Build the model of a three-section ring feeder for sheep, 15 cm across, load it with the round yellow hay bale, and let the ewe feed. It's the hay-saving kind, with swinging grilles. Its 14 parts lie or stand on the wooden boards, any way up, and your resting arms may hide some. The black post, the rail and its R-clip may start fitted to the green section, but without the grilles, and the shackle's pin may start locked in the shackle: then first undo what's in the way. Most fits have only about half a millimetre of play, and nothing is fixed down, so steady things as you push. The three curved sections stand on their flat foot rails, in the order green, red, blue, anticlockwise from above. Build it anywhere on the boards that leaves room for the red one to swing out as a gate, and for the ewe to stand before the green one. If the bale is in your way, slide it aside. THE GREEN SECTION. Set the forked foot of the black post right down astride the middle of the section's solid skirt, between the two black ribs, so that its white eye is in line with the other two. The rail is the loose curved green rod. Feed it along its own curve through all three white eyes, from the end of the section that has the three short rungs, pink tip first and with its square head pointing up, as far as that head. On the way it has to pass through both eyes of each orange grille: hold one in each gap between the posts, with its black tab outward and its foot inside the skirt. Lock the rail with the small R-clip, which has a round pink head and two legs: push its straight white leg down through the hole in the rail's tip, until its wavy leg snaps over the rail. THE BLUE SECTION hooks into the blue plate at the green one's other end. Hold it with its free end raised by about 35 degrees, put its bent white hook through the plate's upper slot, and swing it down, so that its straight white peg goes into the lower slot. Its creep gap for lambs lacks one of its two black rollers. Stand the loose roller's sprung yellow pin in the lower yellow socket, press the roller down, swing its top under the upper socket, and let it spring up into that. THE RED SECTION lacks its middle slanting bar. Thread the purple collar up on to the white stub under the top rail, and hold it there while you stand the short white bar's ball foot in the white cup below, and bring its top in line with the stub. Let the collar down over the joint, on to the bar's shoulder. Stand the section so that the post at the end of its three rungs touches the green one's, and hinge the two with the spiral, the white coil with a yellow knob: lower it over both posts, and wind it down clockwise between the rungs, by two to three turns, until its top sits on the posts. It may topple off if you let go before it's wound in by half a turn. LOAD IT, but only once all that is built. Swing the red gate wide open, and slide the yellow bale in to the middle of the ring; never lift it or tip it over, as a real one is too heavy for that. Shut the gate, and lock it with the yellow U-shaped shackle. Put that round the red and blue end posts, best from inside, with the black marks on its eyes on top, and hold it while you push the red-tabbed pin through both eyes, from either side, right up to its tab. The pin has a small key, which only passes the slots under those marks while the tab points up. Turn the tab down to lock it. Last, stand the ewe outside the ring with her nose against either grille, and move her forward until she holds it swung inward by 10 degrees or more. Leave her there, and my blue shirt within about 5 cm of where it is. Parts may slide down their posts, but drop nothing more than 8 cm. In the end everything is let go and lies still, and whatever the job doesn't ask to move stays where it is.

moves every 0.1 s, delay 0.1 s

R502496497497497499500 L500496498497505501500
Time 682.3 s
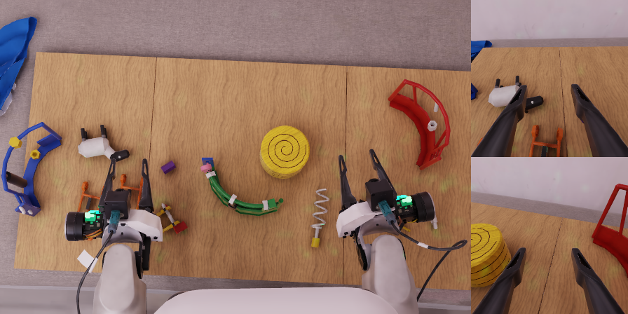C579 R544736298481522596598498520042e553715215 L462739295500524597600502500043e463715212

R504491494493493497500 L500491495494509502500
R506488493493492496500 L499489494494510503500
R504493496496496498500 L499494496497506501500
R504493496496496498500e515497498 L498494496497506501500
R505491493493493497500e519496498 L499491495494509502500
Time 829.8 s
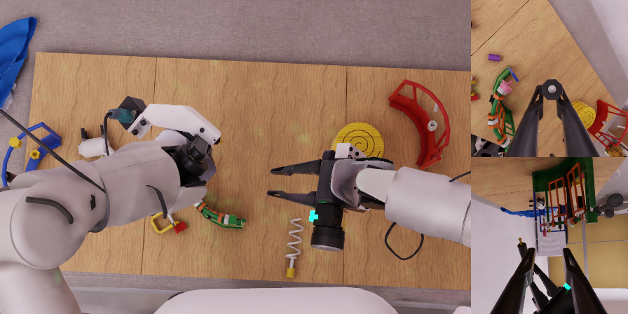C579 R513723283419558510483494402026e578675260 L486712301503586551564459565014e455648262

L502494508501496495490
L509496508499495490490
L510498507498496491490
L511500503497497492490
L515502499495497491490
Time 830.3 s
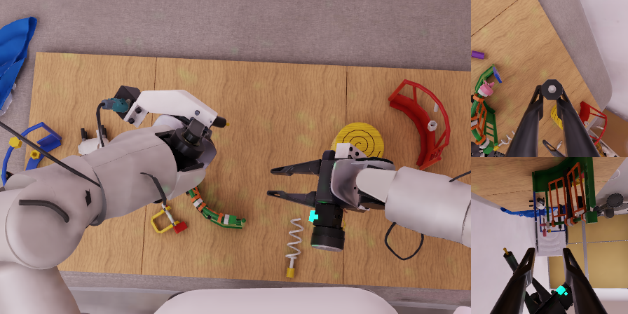C579 R513723283419558510483494402026e578675260 L488710305508585552555453569014e454649262

L516503498495497490490
L511501499497499493490
L511501498497499493490
L514501497495498492490
L515502497495498491490
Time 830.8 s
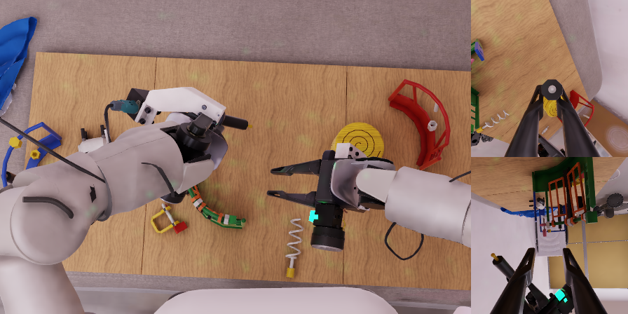C579 R513723283419558510483494402026e578675260 L494711305519587546545451575014e455651263

L510501498497499494490
L511501498496498493490
L515500497495497490490
L516500497495497490490
L515499497494497490490
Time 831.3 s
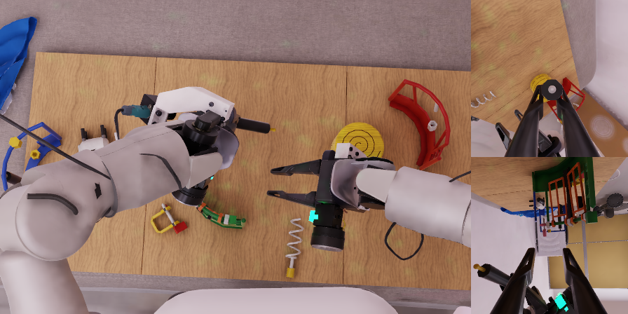C579 R513723283419558510483494402026e578675260 L500711303530587540534451580014e456654264

L516498497494497489490
L515498497495498490490
L515498498494497489490
L515497498494496488490
L512498499495497491490
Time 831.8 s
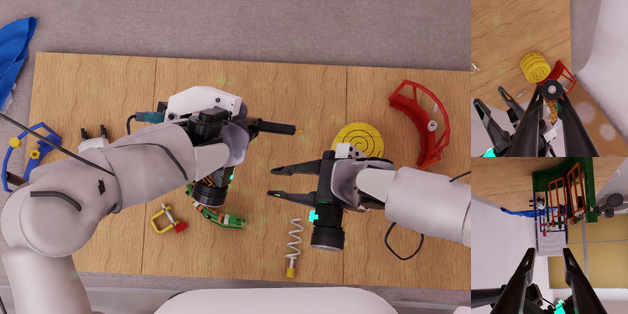C579 R513723283419558510483494402026e578675260 L508710302544583533520455587014e457656265

L512497499495497490490
L514495499494496487490
L510496499495497490490
L509495501495496490490
L512493502494495486490
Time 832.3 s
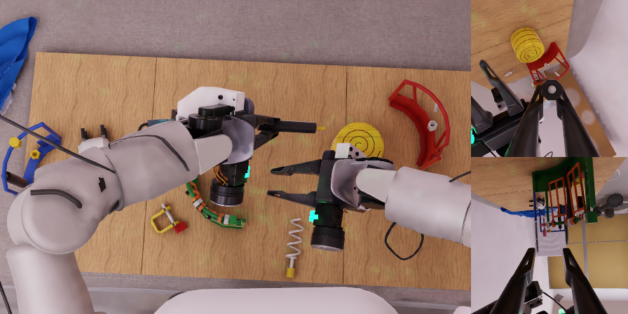C579 R513723283419558510483494402026e578675260 L514708302558576529505461592014e457660265

L512490503495494484490
L510489503495493484490
L509488503495494485490
L509488503496495487490
L507490502497496490490
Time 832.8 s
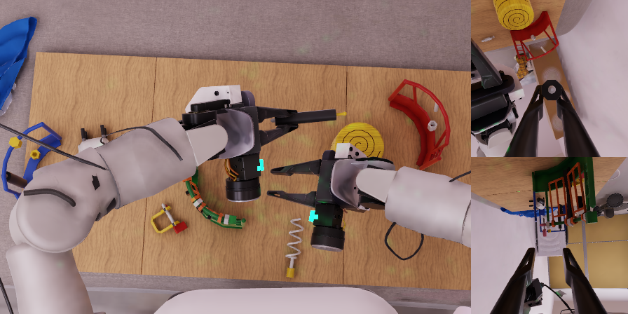C579 R513723283419558510483494402026e578675260 L519703303573562530487470595014e456662265

L507490501497498492490
L509489500497498491490
L511488500497498491490
L510489499497499492490
L510489498496498491490
